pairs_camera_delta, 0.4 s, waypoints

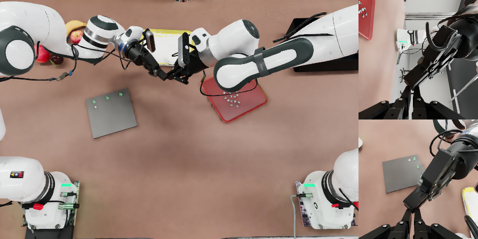R -34 -166 959, -70 26 67, -1 -94 35, 9. L -60 -165 960, 72 65 -25, -1 -35 -94, 8. Camera 1045, -1 -35 -94

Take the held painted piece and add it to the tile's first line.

R: position x=+14 y=+1 z=+3 rotation rx=+0.2 ry=+0.3 rz=-0.9 grip=+13 | L: position x=-19 y=+3 z=+3 rotation rx=+0.3 ry=-0.3 rz=+0.2 grip=-8
